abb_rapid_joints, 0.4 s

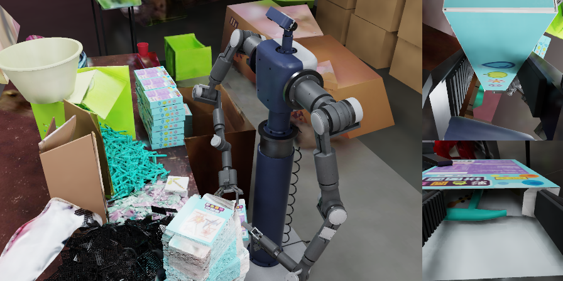R joints -70 75 7 -80 -24 3 63, 276 98 -81, 29 87 -39, 89 -40 -23, 72. L joints -80 -76 104 -38 -130 87 41, 245 218 -102, 36 -93 8, 34 21 92, 35. Camera 869 1473 1329, -28 -78 -56, -94 34 0
T_ROB_R: MoveAbsJ [-69.8,74.9,7.0,-79.6,-24.2,2.9,63.3], vmax, fine, tool0;
T_ROB_R: g_MoveTo 71.7;
T_ROB_L: MoveAbsJ [-80.4,-76.4,103.7,-37.6,-130.0,87.0,41.3], vmax, fine, tool0;
T_ROB_L: g_MoveTo 34.6;

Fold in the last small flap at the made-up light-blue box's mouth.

T_ROB_R: MoveAbsJ [-70.4,71.6,6.7,-83.9,-24.2,3.4,63.0], vmax, fine, tool0;
T_ROB_R: g_MoveTo 72.9;
T_ROB_L: MoveAbsJ [-79.9,-76.4,103.8,-38.9,-130.2,86.5,40.6], vmax, fine, tool0;
T_ROB_L: g_MoveTo 31.8;
